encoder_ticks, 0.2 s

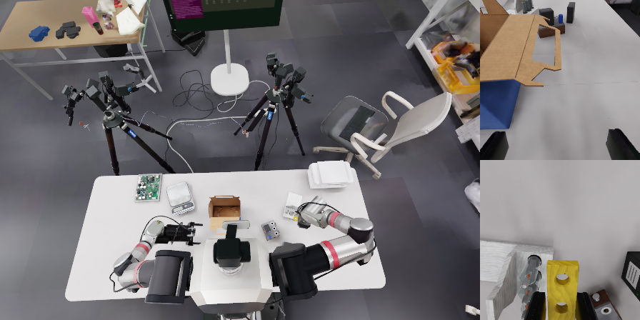R joints -37 -89 63 -110 112 -47 -124, 229 -381 133, -1 0 -100, -97 25 1, 24. L joints -12 51 -32 -75 -54 -63 38, 178 198 106, -3 -88 -47, -100 3 0, 87. Camera 8 -41 1442, 42 -1 -91, -4 -100 -1
1624,1036,2770,798,3324,1517,633,24,1915,2632,1686,1191,1438,1326,2483,87

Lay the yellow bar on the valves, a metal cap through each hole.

1567,1107,2750,864,3299,1456,660,0,1915,2632,1686,1191,1438,1326,2483,88
